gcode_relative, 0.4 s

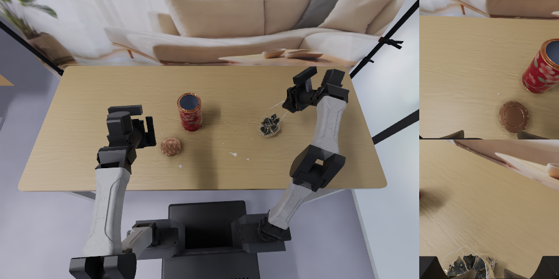R 484 -356 174, 62 43 -66, 55 -83 -2, 40. L 336 230 215, 74 3 -67, 3 -100 -1, 74. Camera -6 5 905, 42 -3 -91, -5 -100 1

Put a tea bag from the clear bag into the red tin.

T1 G91 G1 X0.5 Y-0.4 Z0.1 A-0.2 B0.0 C-0.1 S0.0
